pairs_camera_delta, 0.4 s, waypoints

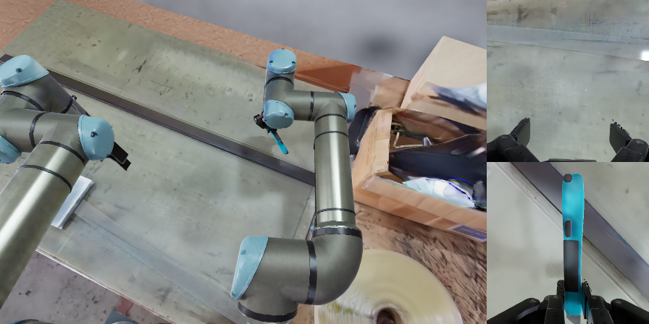R 98 -119 1021, -1 44 90, -94 30 -16, 20. L -346 1 790, 22 54 81, -89 -23 40, 87. Camera 952, 0 -46 -89

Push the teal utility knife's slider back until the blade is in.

R: position x=-4 y=+35 z=-35 rotation rx=+1.9 ry=-4.5 rz=+13.4 grip=-20 | L: position x=+68 y=+3 z=-6 rotation rx=-1.8 ry=+3.6 rz=-1.9
